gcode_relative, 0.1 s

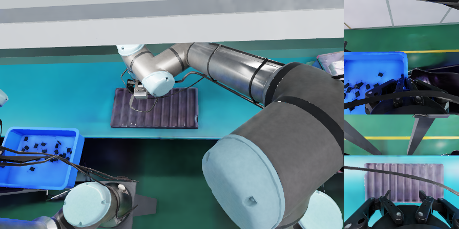R 406 176 98, 0 -1 -100, 0 100 -1, 87. L 126 740 79, -34 -6 -94, 1 100 -7, 5. Camera 2 3 867, 38 10 -92, 4 -99 -9

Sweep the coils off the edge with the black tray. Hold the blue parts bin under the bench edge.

T1 G91 G1 X0.0 Y0.0 Z0.0 A0.0 B0.0 C0.0 S87.6
T2 G91 G1 X34.6 Y-4.6 Z-1.3 A0.0 B0.0 C0.0 S0.3
